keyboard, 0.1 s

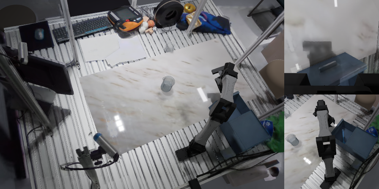R 746 1246 658, 38 91 15, 88 -41 22, 28. Camera 1399, 13 89 43, 99 -14 0

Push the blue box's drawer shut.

> f1 x1
